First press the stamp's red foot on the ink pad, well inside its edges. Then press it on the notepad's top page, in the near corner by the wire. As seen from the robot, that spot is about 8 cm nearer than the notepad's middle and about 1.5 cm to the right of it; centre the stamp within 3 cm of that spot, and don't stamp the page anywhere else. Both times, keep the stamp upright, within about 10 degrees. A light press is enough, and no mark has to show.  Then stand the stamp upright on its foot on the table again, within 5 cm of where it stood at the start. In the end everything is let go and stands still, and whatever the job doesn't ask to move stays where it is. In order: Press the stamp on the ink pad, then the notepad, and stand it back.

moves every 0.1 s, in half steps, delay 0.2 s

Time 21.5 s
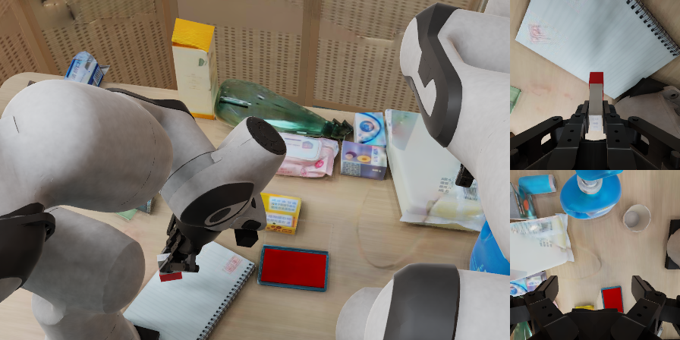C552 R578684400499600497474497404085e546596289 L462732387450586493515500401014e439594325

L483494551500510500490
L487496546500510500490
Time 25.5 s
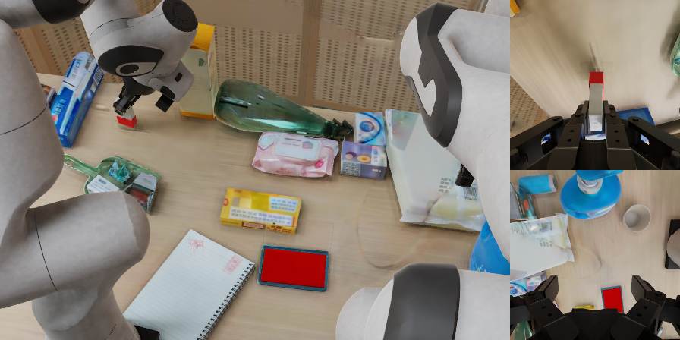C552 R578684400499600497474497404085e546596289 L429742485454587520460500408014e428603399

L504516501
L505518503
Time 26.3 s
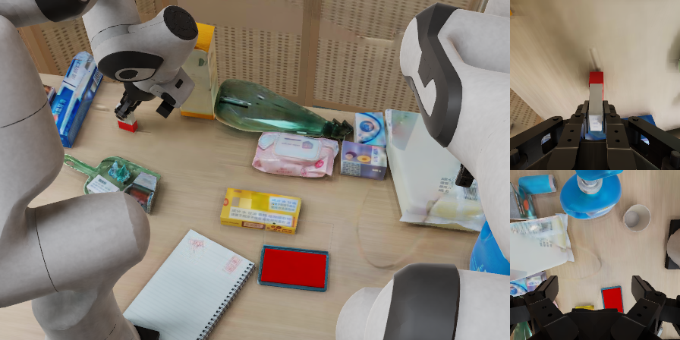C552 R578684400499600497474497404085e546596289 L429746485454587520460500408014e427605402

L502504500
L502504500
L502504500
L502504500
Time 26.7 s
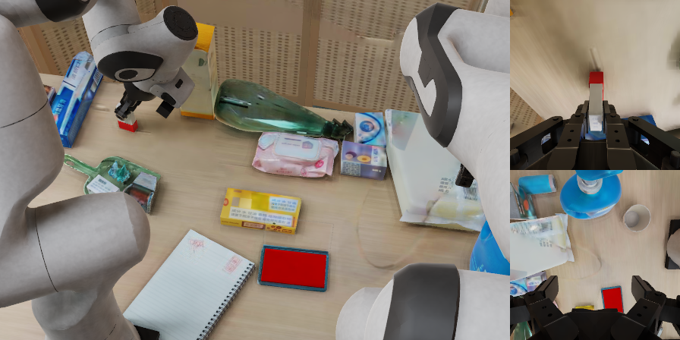C552 R578684400499600497474497404085e546596289 L429746485454587520460500408014e427605402

L502502500500502500532
L502502500500502500532
L502502500500500500531
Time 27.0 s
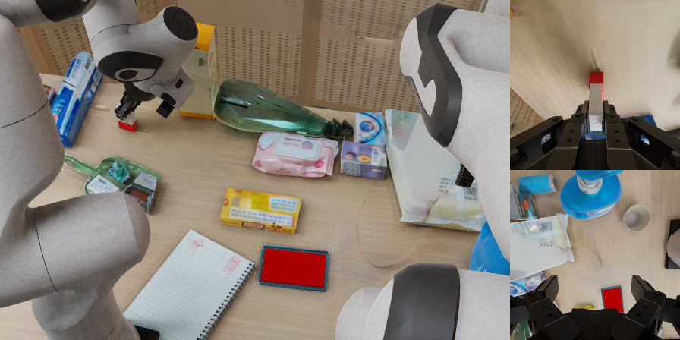C552 R578684400499600497474497404085e546596289 L429746485454586520460500408015e427605402

L498496500500500500522
L498478502500500500513
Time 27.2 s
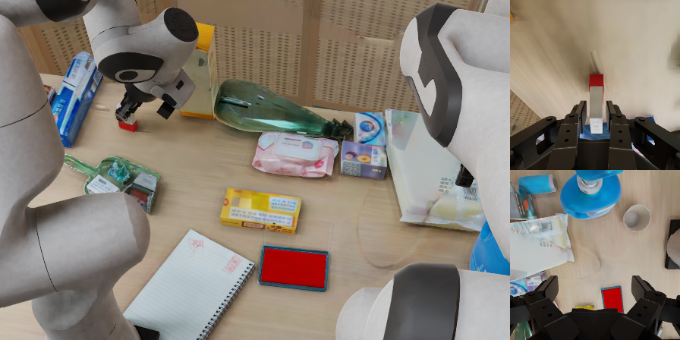C552 R578684400499600497474497404085e546596289 L430747485455587520460500408033e427605403

L500464498
L500430498
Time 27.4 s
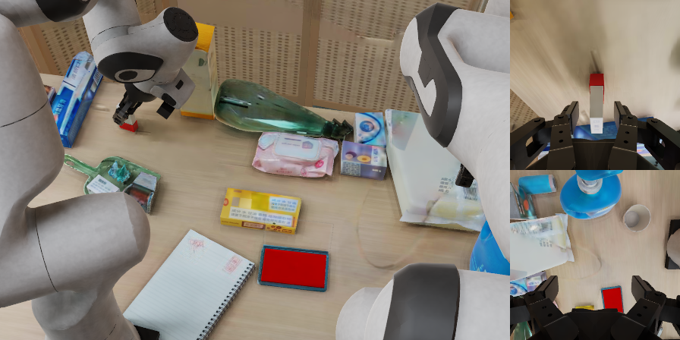C552 R578684400499600497474497404085e546596289 L430746485455587520460500408046e427604402

L499408496
L499408496
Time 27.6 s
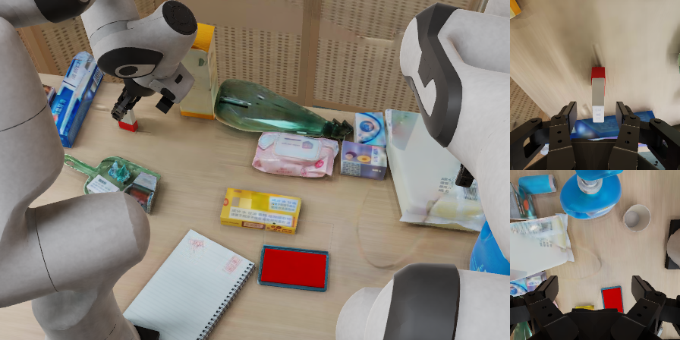C552 R578684400499600497474497404085e546596289 L430740485455587520460501408046e429601397

L499426492
L501472492
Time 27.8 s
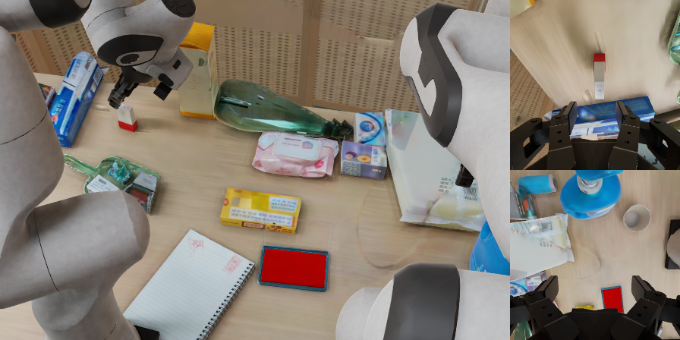C552 R578684400499600497474497404085e546596289 L429729486454586521460501408046e431598391

L499494496
L500506498
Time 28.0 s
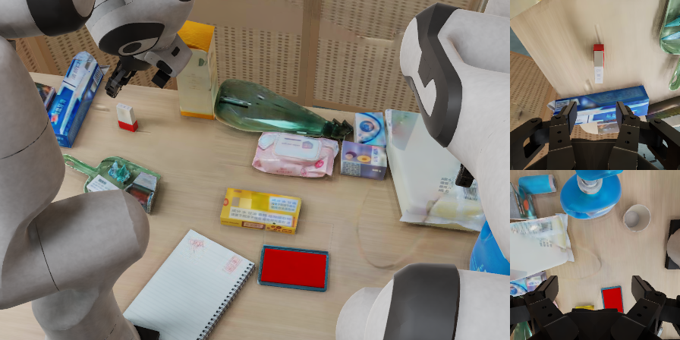C552 R578684400499600497474497404085e546596289 L430725485454587521460501408046e432596387

hold
hold
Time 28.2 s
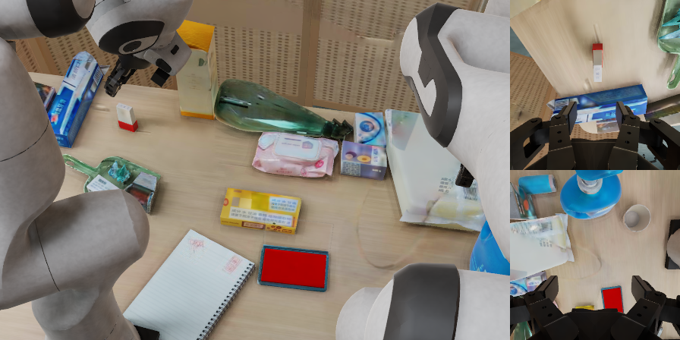C552 R578684400499600497474497404085e546596289 L430726485455587520460500408046e432596387

hold
hold
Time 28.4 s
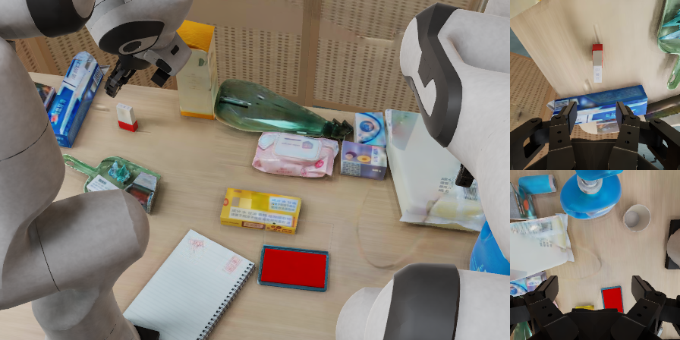C552 R578684400499600497474497404085e546596289 L430726485455587520460500408046e432596387

hold
hold
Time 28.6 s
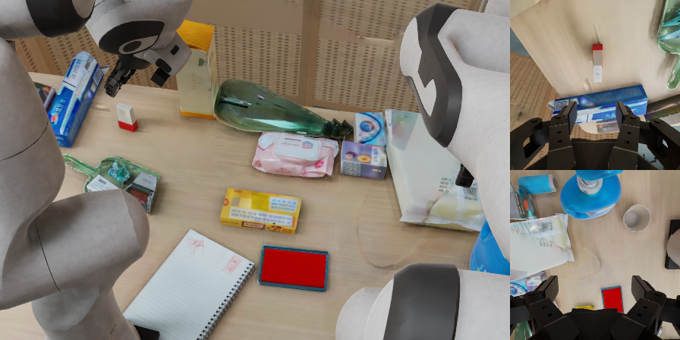C552 R578684400499600497474497404085e546596289 L430726485455587520460500408046e432596387

hold
hold
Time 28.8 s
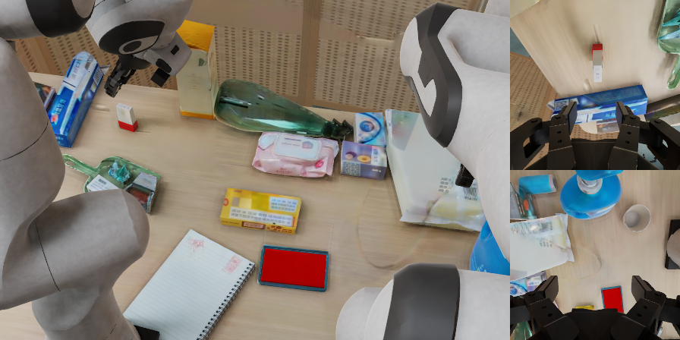C552 R578684400499600497474497404085e546596289 L430726485455587520460500408046e432596387

hold
hold
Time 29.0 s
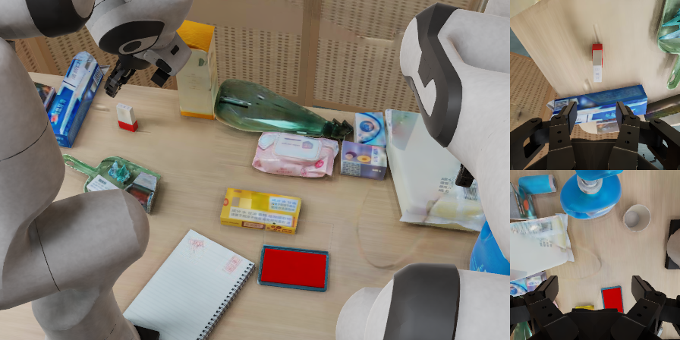C552 R578684400499600497474497404085e546596289 L430726485455587520460500408046e432596387

hold
hold
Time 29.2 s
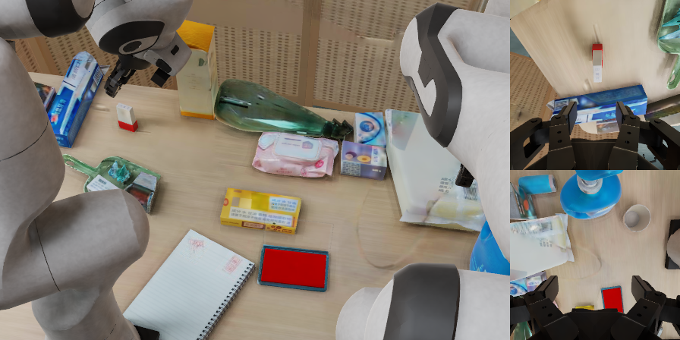C552 R578684400499600497474497404085e546596289 L430726485455587520460500408046e432596387

hold
hold
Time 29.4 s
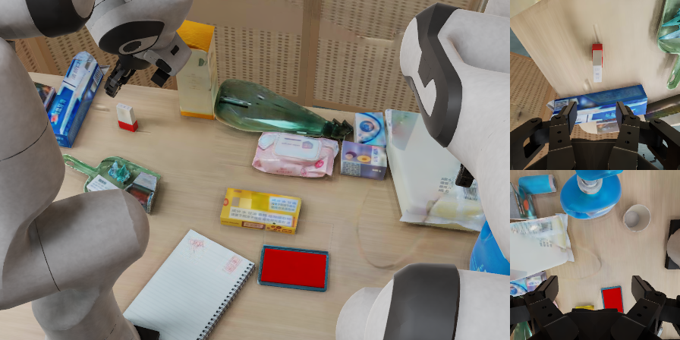C552 R578684400499600497474497404085e546596289 L430726485455587520460500408046e432596387

hold
hold
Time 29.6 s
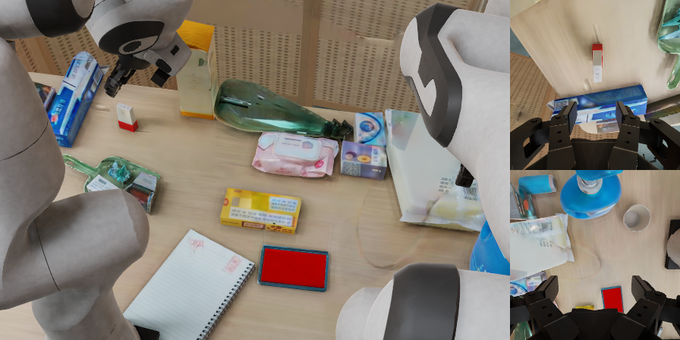C552 R578684400499600497474497404085e546596289 L430726485455587520460500408046e432596387

done
